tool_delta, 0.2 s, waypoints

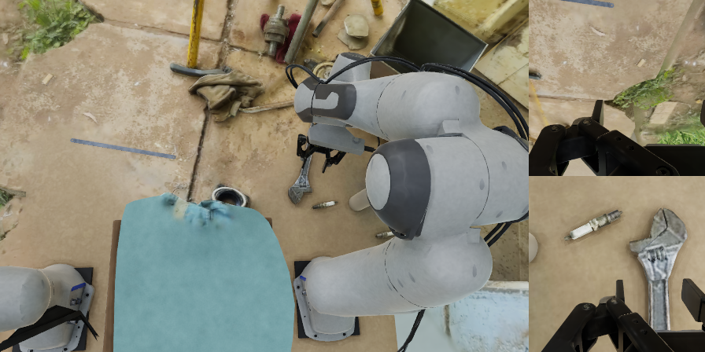R 248 968 306, -9 86 -50, -98 2 21, 57. L -500 641 305, -2 88 48, -100 -1 -2, 87. Camera 1029, 10 96 27, 99 -11 0

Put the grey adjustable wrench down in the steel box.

R494513505497502503499 L500500500500500500501
